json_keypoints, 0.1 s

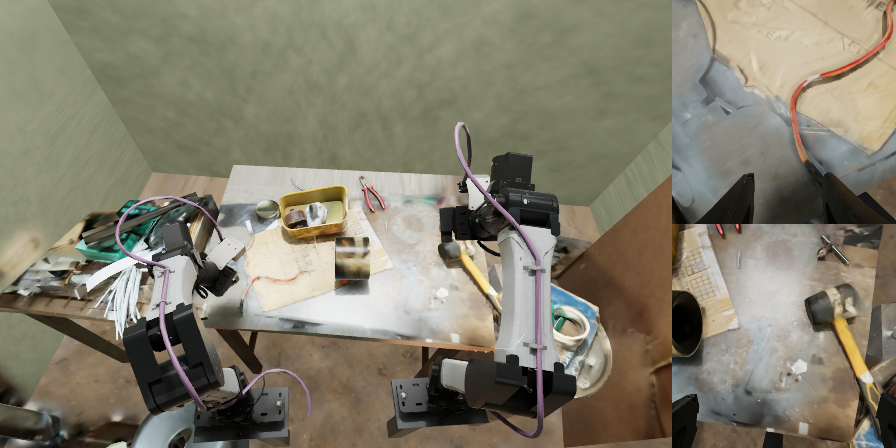R 275 -277 311, 48 0 -88, -2 -100 -1, 90. L 291 269 112, 36 -27 -89, -61 -79 -1, 34. Camera -132 20 933, 57 -3 -82, -6 -100 0
{"right": {"points": [217.9, -277.0, 416.3, 276.1, -222.5, 311.2, 274.2, -332.1, 310.5]}, "left": {"points": [248.2, 301.7, 218.8, 274.8, 247.3, 111.7, 308.1, 290.2, 112.0]}}

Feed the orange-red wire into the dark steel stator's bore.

{"left": {"points": [248.5, 302.0, 207.5, 273.0, 243.8, 102.0, 308.2, 284.5, 101.4]}}
